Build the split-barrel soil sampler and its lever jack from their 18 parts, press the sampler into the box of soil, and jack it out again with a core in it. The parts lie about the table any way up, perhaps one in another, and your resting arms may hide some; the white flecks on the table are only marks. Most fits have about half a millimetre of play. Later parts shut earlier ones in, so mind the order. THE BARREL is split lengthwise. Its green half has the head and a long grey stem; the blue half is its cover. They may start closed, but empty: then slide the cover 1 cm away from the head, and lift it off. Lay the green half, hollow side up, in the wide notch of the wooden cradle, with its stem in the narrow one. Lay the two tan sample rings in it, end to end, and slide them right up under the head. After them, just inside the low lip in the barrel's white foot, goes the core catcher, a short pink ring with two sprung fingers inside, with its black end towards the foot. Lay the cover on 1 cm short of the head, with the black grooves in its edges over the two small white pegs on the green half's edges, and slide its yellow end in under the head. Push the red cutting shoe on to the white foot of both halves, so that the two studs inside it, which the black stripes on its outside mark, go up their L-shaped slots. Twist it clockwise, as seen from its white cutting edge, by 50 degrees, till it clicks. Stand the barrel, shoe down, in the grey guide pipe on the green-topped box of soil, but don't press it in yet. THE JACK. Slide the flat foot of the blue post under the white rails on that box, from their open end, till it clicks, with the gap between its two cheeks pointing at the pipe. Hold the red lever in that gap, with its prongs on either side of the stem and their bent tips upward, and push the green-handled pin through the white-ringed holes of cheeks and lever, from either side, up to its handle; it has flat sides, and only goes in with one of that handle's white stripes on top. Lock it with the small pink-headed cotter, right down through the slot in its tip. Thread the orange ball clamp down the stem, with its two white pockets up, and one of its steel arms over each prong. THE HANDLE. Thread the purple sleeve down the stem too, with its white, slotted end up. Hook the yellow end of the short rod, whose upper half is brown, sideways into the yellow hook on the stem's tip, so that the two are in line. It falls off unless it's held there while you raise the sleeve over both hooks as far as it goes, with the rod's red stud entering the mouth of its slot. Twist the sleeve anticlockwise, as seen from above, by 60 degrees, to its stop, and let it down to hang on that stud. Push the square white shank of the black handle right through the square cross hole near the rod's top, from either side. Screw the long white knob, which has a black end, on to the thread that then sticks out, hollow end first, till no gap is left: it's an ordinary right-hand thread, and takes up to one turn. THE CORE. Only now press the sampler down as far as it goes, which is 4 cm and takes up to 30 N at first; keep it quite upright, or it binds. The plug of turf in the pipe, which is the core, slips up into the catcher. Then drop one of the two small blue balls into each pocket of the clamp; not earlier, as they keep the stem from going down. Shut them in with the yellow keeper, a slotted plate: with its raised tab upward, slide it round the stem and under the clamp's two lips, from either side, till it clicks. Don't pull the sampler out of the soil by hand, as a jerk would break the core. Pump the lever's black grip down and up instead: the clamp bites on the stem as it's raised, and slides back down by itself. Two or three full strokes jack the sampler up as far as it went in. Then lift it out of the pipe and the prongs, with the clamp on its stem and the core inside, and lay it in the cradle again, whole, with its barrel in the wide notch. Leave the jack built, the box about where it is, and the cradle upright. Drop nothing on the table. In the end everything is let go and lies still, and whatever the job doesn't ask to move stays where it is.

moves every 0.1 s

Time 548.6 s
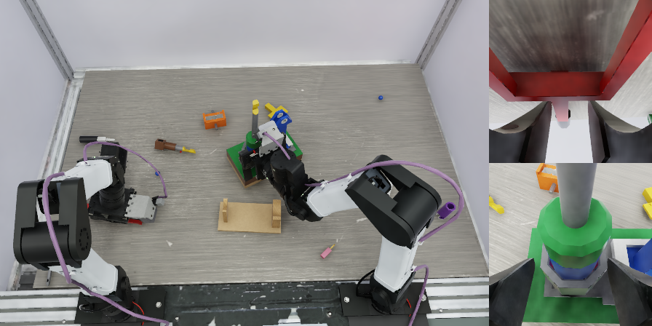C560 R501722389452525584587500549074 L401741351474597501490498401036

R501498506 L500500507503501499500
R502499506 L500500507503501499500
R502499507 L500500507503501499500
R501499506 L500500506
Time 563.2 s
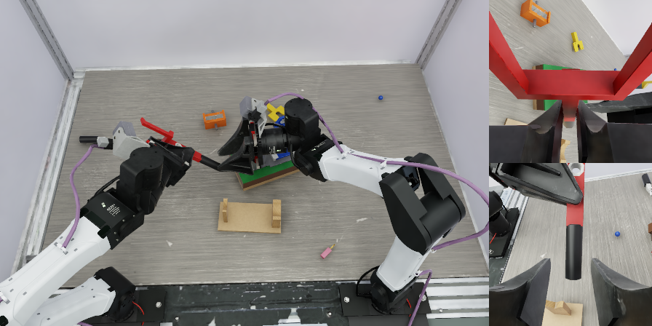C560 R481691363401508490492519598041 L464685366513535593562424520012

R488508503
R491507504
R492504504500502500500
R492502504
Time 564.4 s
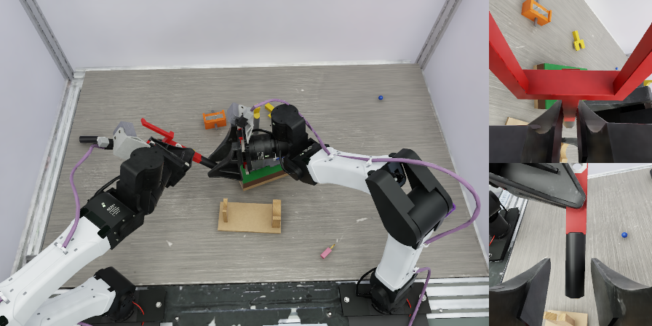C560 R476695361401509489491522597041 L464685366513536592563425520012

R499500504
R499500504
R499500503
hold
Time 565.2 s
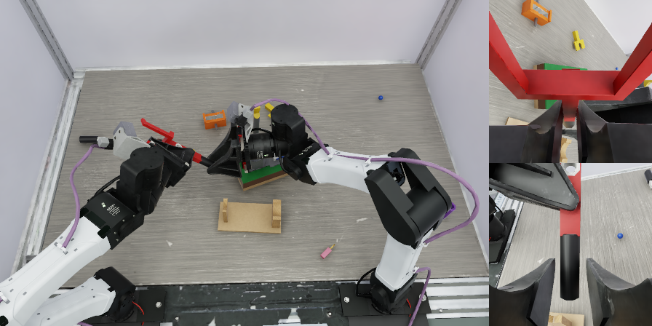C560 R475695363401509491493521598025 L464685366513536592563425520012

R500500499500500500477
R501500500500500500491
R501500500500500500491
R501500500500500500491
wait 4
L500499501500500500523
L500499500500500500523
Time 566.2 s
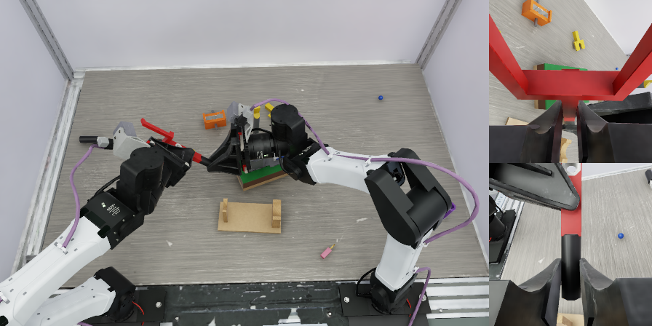C560 R475695362401509491493521597018 L464685366513536593563425520022

L500499500500500500521
L500504499
L499507499
L499507499
L499507499
L499507499
L499507499
L499507499
L499506499
L499506499
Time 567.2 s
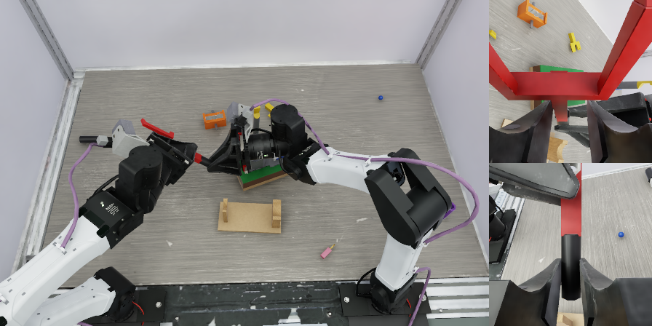C560 R475695362401510491493522597018 L464683366514535593562424519034

L499506499
L500505499
L500504499
hold
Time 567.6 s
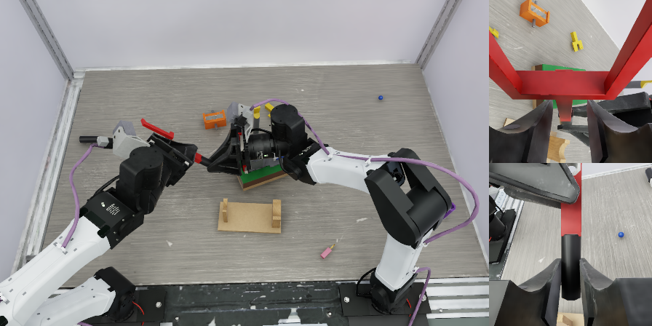C560 R475695362401510491493522597018 L464684366513535593563425520034

hold
hold
hold
L498493497501499499500
L496486494502499499500
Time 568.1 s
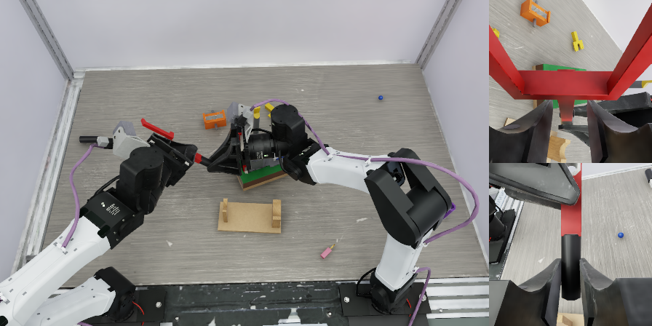C560 R475695363401509491493521597018 L464685366513536592563425520034

R500500501 L492482487502498499500
R500500502501501500490 L488477481503497498500
R504497502505504499490 L482475475502497501500
R508494502509507499490 L476475471500496503500
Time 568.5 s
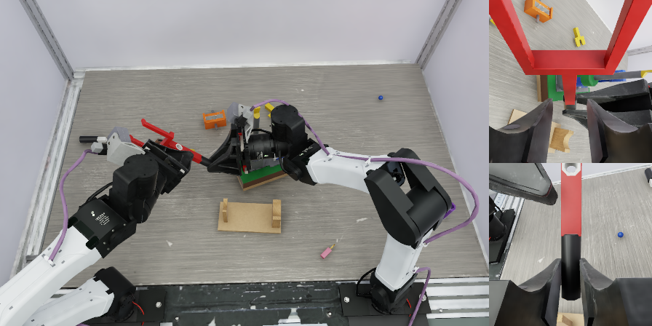C560 R475696363401510492495521598018 L462682359514536592564426519034

R516490500514510498490 L468485474496495509500
R522482498520512498490 L463497477492494516500
R529476498524513498490 L460509482489494521500
R532476500527513497490 L460514484487495524500
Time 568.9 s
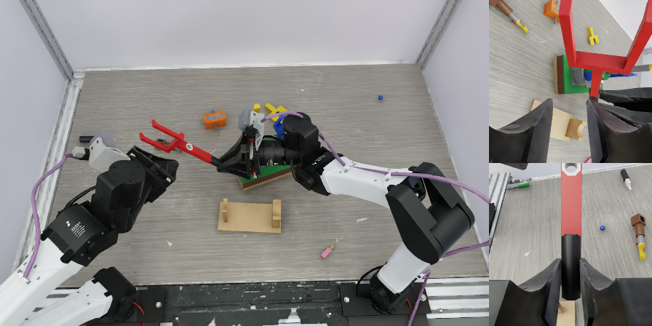C560 R482693362401511505506506600018 L454680352508542590572435524034

R536478505526513496490 L459515488486496525500
R540481510525513495490 L459512492486496525500
R542481516523513495490 L464508495487497523500
R545480521521514496490 L470506496487499521500
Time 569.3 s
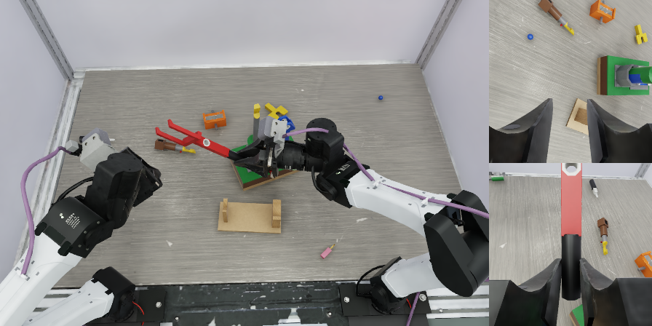C560 R491687362402510516514485598018 L445684350495554584582454535034

R538483519517512496490 L477503496489500517500
R535482518516511497490 L478501497490500515500
R534480518515510497490 L479500498490500513500
R536478520515510497490 L479499499490500513500
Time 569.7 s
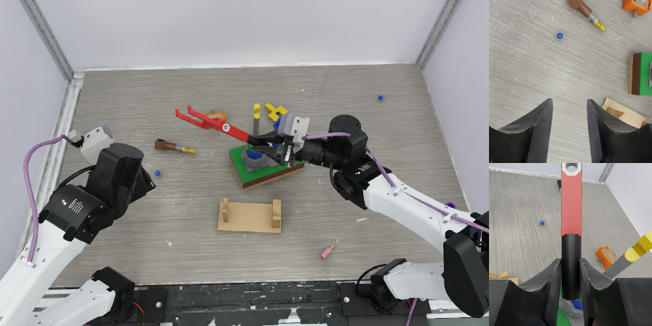C560 R503679369405506530526467591018 L438687349484563576588474540034

R538476523517510496490 L478498500488500513500
R537475523518509495490 L478499500487501513500
R530478520517507495490 L479498500488501511500
R530478521519506494490 L477499500487501511500
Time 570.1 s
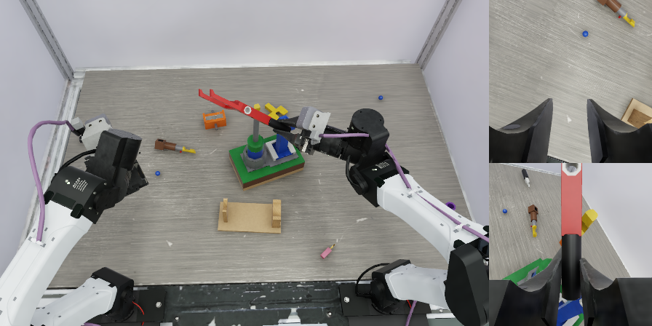C560 R514675377409504541535453581018 L432690350476571566590491542034

R530475523521505493490 L476499500485502512500
R524476519519504494490 L480496500488502509500
R525474523521504493490 L478497500486502509500
R525475525523503491490 L476498499484503509500
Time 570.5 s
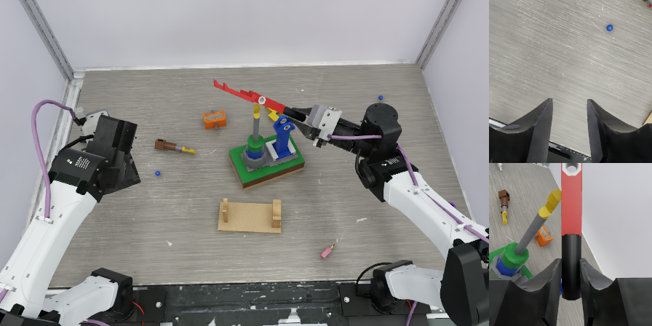C560 R522672383412503548537440571018 L426691351470578555591506541034

R520478521519502492490 L479496499487502507500
R523480526521503491490 L477498500485503507500
R523482528522502489490 L476500499482503506500
R518484523518501491490 L479497499486502504500
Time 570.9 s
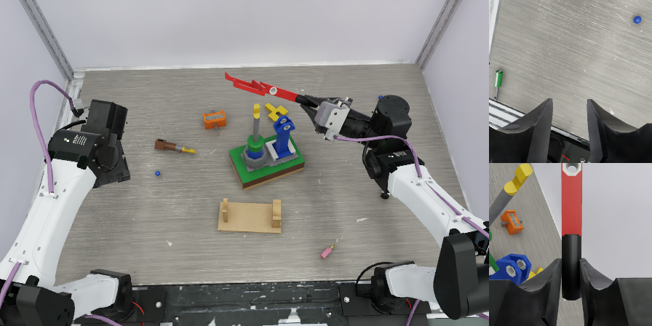C560 R529670391414501552534426558018 L420692352466584542591518538034

R523484526520502490490 L476499500484503504500
R525483526521502489490 L474501497482504503500
R520483521519501491490 L478497498486503502500
R525485524520502489490 L475500498483503501500
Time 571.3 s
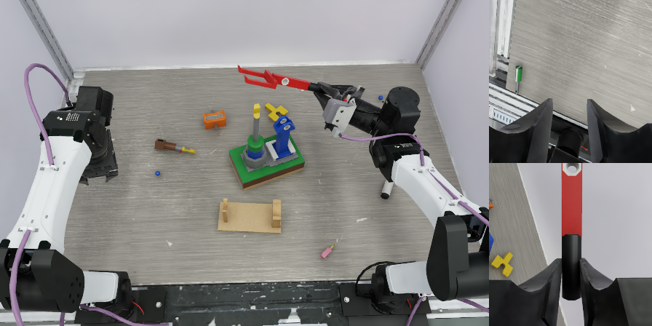C560 R537669398416501555529416545018 L413694352464589528591526533034

R527486524521502487490 L474502496481504500500
R531489526523500484490 L466502495478504498500
R535493527524500483490 L462505494476505496500
R531502521524497482490 L462507491475506493500
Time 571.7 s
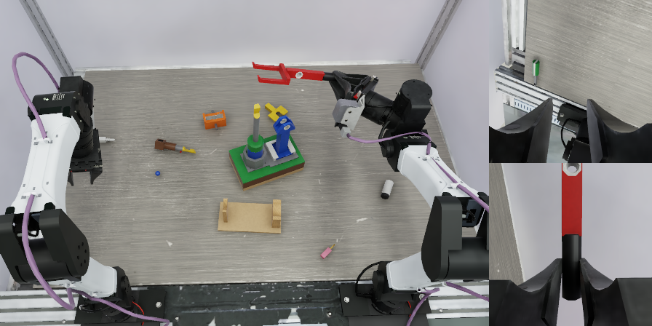C560 R546669406418500558519406527018 L402697352467594509592530525034

R526508515523494481490 L462506489476506491500
R515514506521489482490 L463507486477507488500
R507518499520484483490 L463507483477507486500
R499519492517482486490 L464508480478507483500
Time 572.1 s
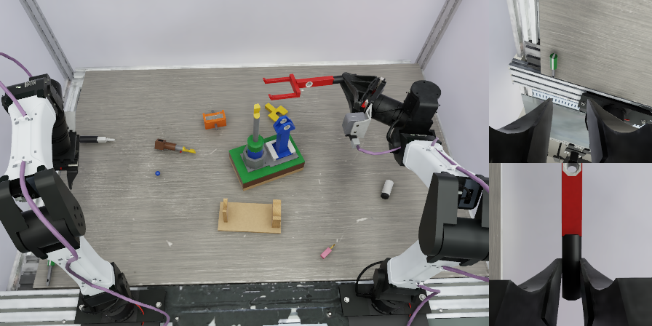C560 R552676409415504552502401510018 L389702351478597490596524516034

R494520489514481488490 L464509478479506481500
R493515489511484492490 L467511473480506480500
R495514491507488494490 L469511469481505479500
R498511494503492497490 L480506473485505483500
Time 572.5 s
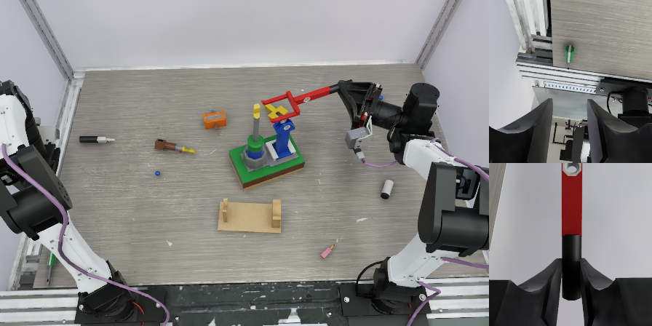C560 R550680407409505541493400496018 L377708345494596473599509511034

R500509496499495499490 L491512473490504488500
R501508498497496500490 L501519473494503492500
R501508499495497501490 L506525471496502495500
R502509499494498501490 L503528472
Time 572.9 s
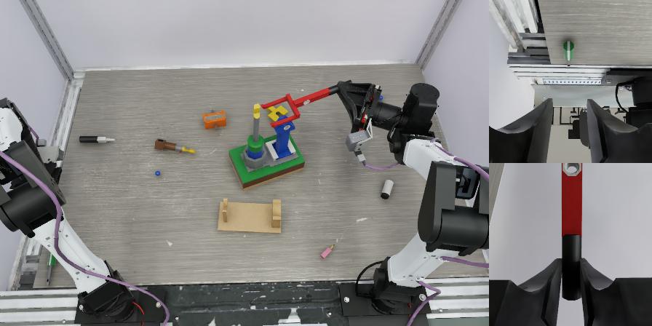C560 R550680406408504540492401492018 L377716338503593464600500507034

R502509500494498501490 L499524479504499501500
R502508500494498501490 L496519483506499503500
R501505500495498501490 L496515488505499503500
R500501500497499501490 L496512490504499503500
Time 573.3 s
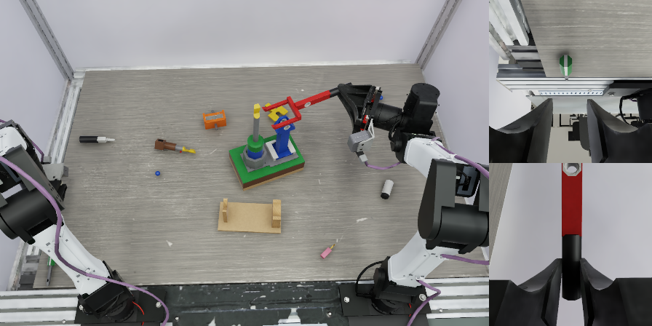C560 R551682406408506538492400496018 L378726331504593464600498507034

L496508492503499503500
L497505491503499502500
L497501492503499502500
L497499492502499502500
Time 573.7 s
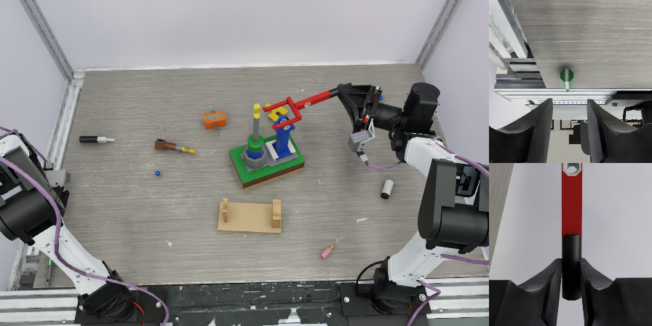C560 R551682406408506538492400497018 L378731329503594466600499506034

L498497493
L498497493
L499498491
L499498491
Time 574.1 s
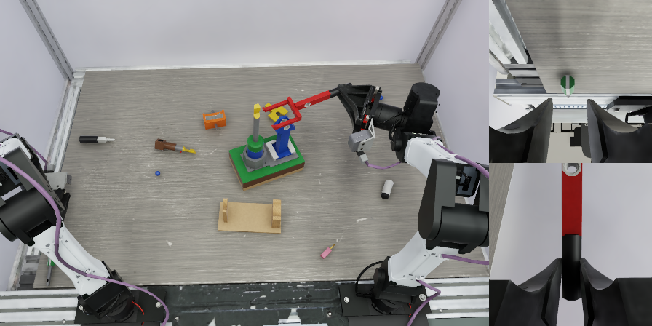C560 R551682406408506538493400498018 L378734328503594467600499506034

L499496491
L499493493
L499491495
L499490494
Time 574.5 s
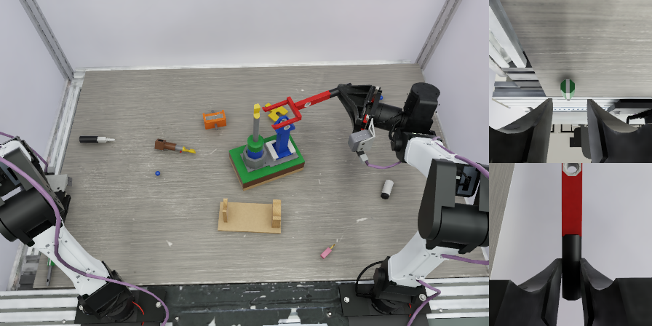C560 R551682406408506538493400498018 L378735328503594467600499506034

L499489494
L500489494
L500490494
L501493494
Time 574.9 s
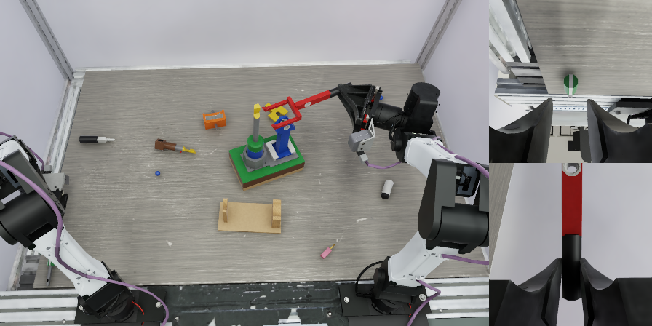C560 R551682406408506538493400497018 L377733328501595469600501507034

L503496494
L503499495
L502500497
hold
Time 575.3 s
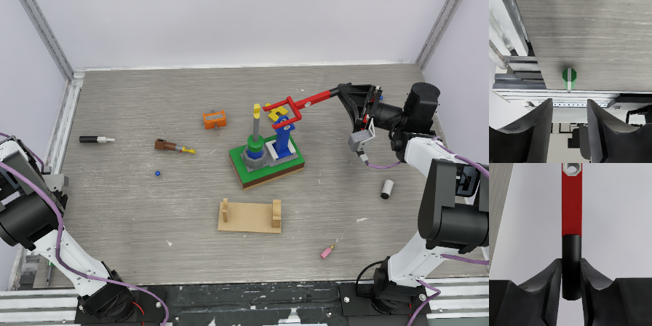C560 R551682406408506538493400497018 L377732327502595468600500507034

hold
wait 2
L500505498
L499509495
L499514492
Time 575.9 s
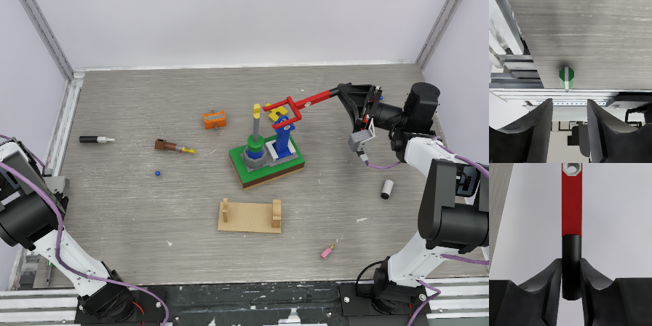C560 R551682406408506538493400497018 L378733325504594466600499508034

L496517493502500501500
L495518496503501502500
L493516500504501503500
L493513503504502503500
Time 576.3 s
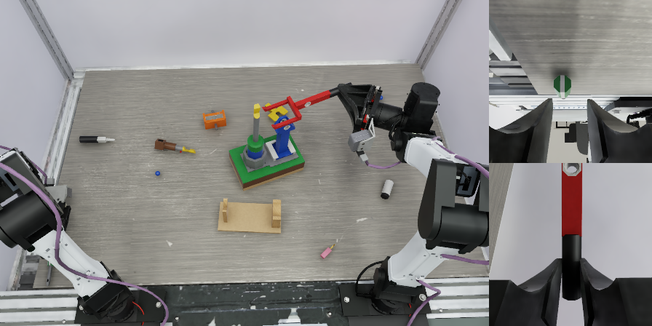C560 R551682406408506538493400497018 L379737321505593465600498509034

L493511504504502503500
L493511503504502502500
L494511502504501502500
L494511502503501502500
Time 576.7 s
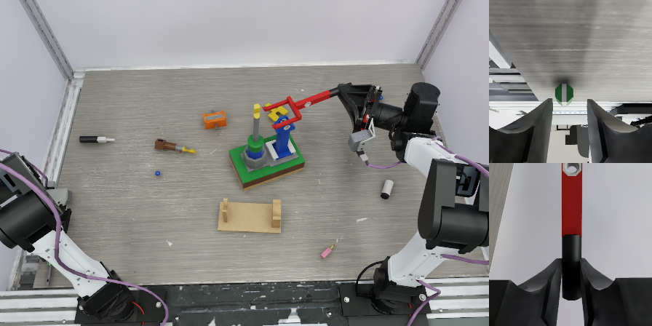C560 R551682406408506538493400497018 L379739320505594466600498509034

L494511503503501502500
L494508505503502502500
L495507505503502502500
L495505505503501502500
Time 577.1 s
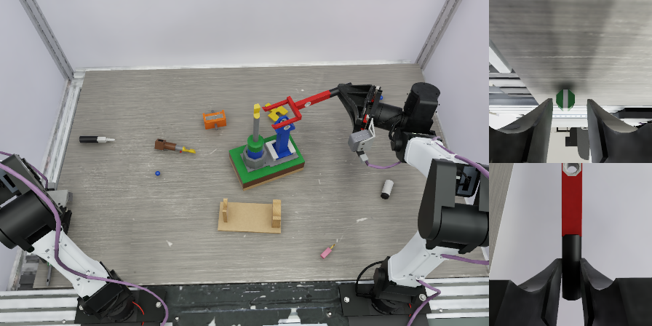C560 R551682406408506538493400497018 L379740320504594466600499508034

L496505504
L495504505
L496504505
L496503504
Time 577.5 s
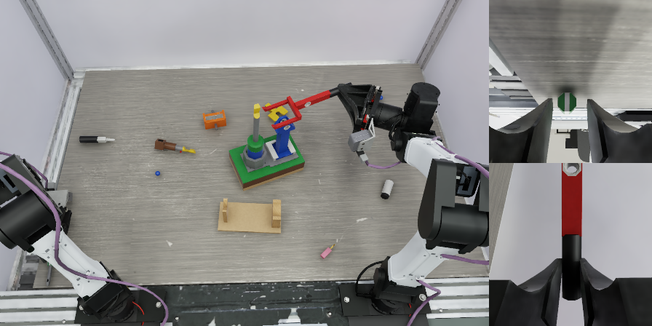C560 R551682406408506538493400497018 L378741320503595468600500508034

L497502503
L499501501
hold
hold
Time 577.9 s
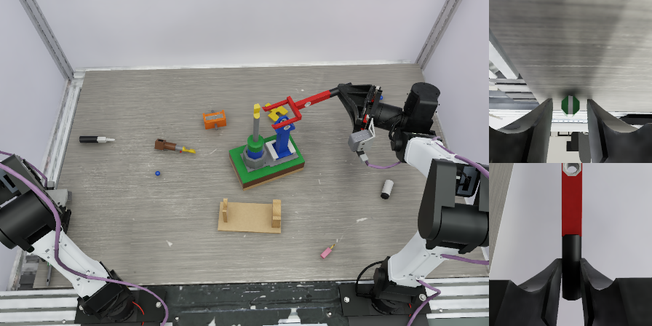C560 R551682406408506538493400497018 L377742321502595469600501508034

L501500500499500499474
L501500499499500499474
L500500500499500499481
L501500500499500499493
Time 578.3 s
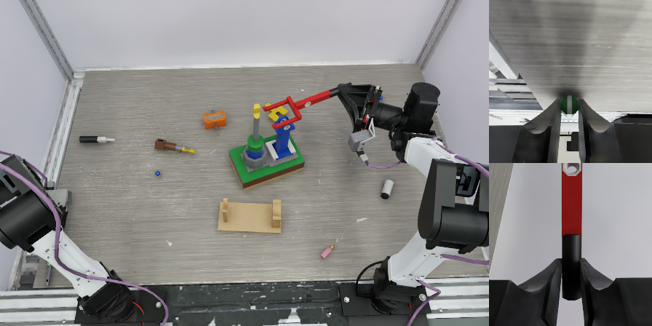C560 R551682406408506538493400497018 L377742321502595469600501508016

L500500500499500499493
L501500500499500499493
hold
hold
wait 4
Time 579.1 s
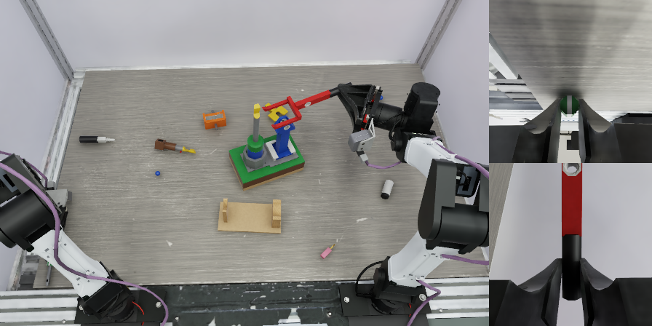C560 R551682406408506538493400497018 L378742321502595468600500508016

hold
L497494503501500501490
L495489505502500502490
L495483507502501502490
L497478506502502502490
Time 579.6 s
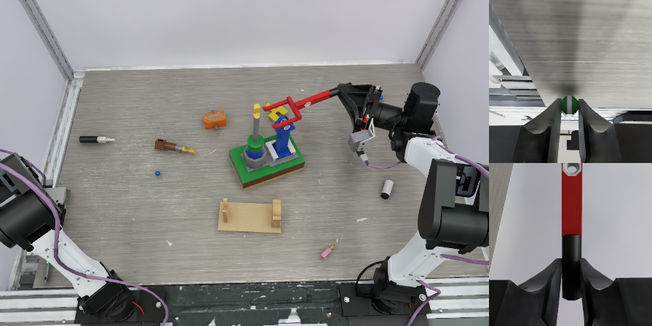C560 R551682406408506538493400497018 L377740322502595468600500508016

L501470509502505501490
L504462513502509501490
L508459522503516502490
L513459529503522502490
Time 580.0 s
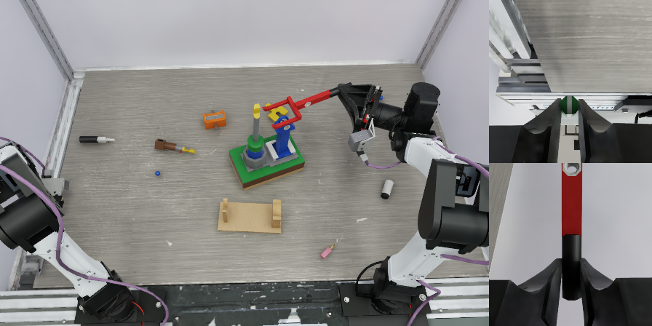C560 R551682406408506538493400497018 L377732326500595469600500500016

L519466530502526501490
L520472529501528501490
L521477528501528501490
L520480529502527501490
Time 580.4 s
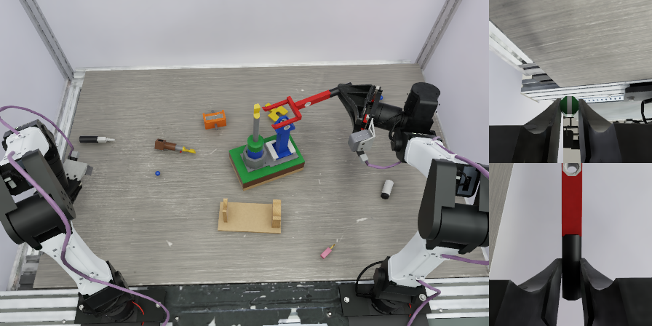C560 R551682406408506538493400497018 L382727335494595469597499476016

L521481530503527502490
L522483531504527502490
L525485530504528502490
L526485530504528501490
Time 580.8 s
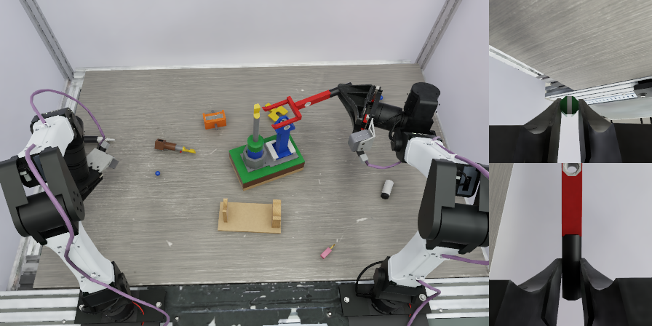C560 R551682406408506538493400497018 L391725345486595473586498448016

L528485530504528501490
L529485530504528501490
L531486528504528502490
L533487526504527501490
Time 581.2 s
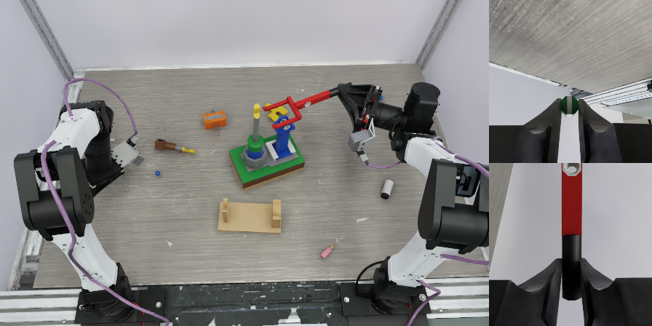C560 R551682406408506538493400497018 L400723354479595479568498427016

L534488524503527501490
L536488524504527501490
L538488522504528501490
L540489521503528501490
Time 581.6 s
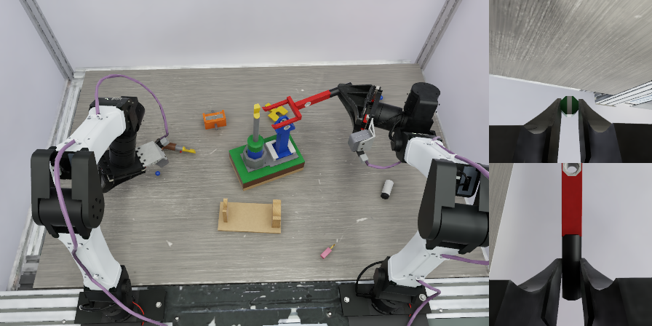C560 R551682406408506538493400497018 L412721360474596485546499411016

L541489519503528501490
L542488519504527501490
L543490515503527501490
L544490513503527500490
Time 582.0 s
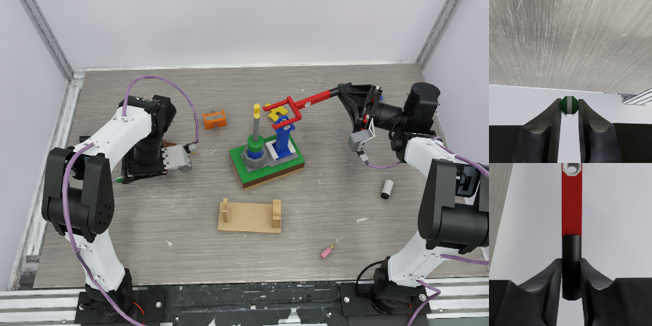C560 R551682406408506538493400497018 L425719365472596494520500402016

L545491511502527500490
L546491510502527500490
L547491509502527501490
L547492507502526501490
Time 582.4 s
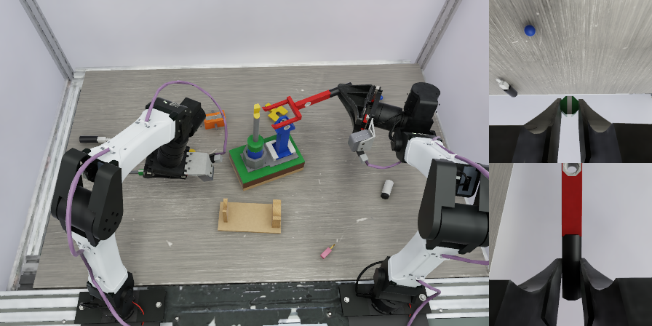C560 R551682406408506538493400497018 L439718368472596503493501400016

L547492505502526501490
L547492504502525501490
L547491503502524501490
L548491503502524501490
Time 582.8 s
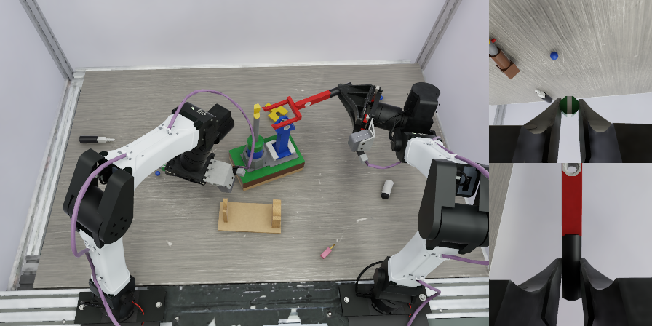C560 R551682406408506538493400497018 L454716369473596510469501405016

L547491502502523501490
L547491501502523501490
L547490500502522501490
L547490499502522501490
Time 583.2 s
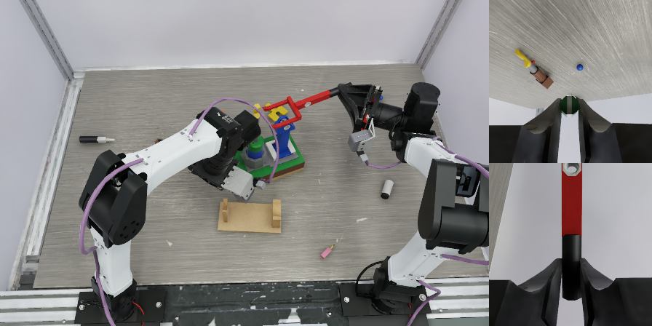C560 R551682406408506538493400497018 L468714369475596516449501414016

L548491499502521501490
L547491499502520501490
L547492499502519501490
L547492499503519501490
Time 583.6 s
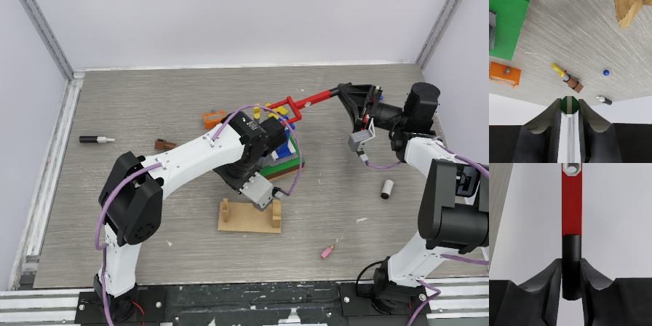C560 R551682406408506538493400497018 L483713369479595521433501426016

L547493497503519501490
L548495495503519501490
L545503492502519502490
L540509490501517503490
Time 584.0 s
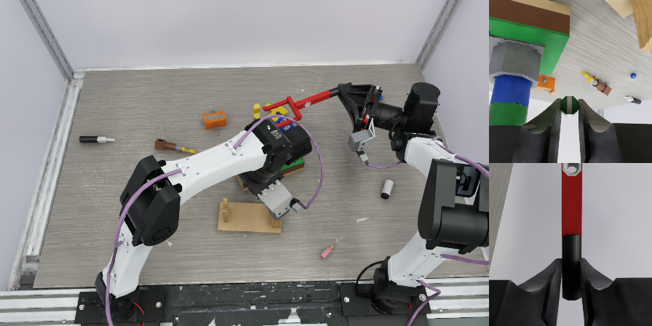C560 R551682406408506538493400497018 L495712368482595525422501437016

L528509492500513503490
L518512496501508501490
L511513500502505499490
L508514501503503498490
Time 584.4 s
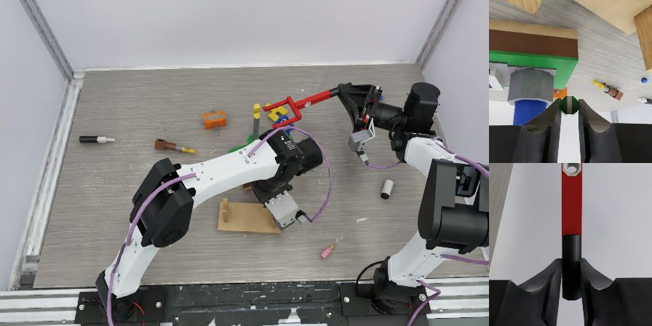C560 R551682406408506538493400497018 L501718366480595524417497445016

L507514501503503498490
L508512502503502497490
L509510503503502497490
L508510502503502497490
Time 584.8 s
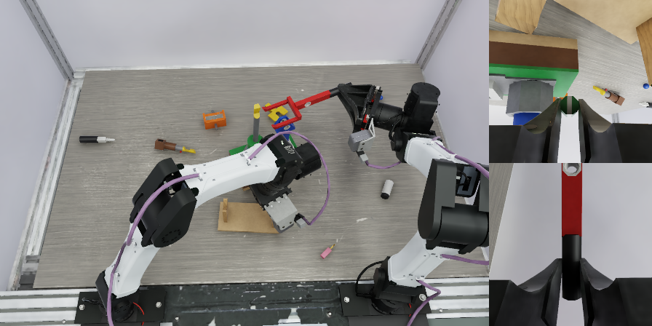C560 R551682406408506538493400497018 L501721366480595525416497445016

L507511502503502498490
L506510501502502498490
L507509502503502498490
L507510502503502498490
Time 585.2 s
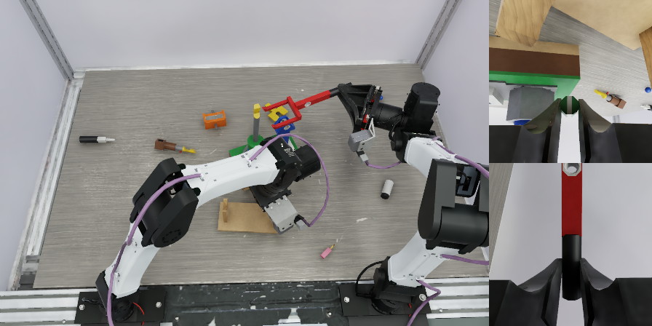C560 R551682406408506538493400497018 L501723366481595525416497446016

L506509501502501498490
L506507501502501498490
L506504501502501498490
L506503501502501498490
